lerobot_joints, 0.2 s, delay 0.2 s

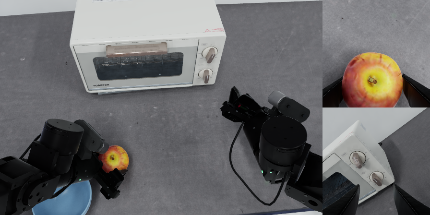R joints 47 63 14 37 45 46, 294 -172 149, 98 2 -18, -10 -79 -60, 42. L joints -32 66 23 -8 12 17, 221 122 38, 40 -51 -76, -79 -61 -1, 68. Camera -38 38 605, 57 -6 -82, -11 -99 0
{"right_j1.pos": 46.9, "right_j2.pos": 63.1, "right_j3.pos": 13.7, "right_j4.pos": 36.9, "right_j5.pos": 44.5, "right_j6.pos": 46.5, "right_grip.pos": 46, "left_j1.pos": -32.0, "left_j2.pos": 66.2, "left_j3.pos": 23.2, "left_j4.pos": -7.9, "left_j5.pos": 11.8, "left_j6.pos": 16.8, "left_grip.pos": 74}

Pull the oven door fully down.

{"right_j1.pos": 51.7, "right_j2.pos": 77.5, "right_j3.pos": 25.6, "right_j4.pos": 39.8, "right_j5.pos": 48.6, "right_j6.pos": 66.3, "right_grip.pos": 45, "left_j1.pos": -31.7, "left_j2.pos": 57.9, "left_j3.pos": 33.6, "left_j4.pos": -25.5, "left_j5.pos": 10.2, "left_j6.pos": 14.3, "left_grip.pos": 30}
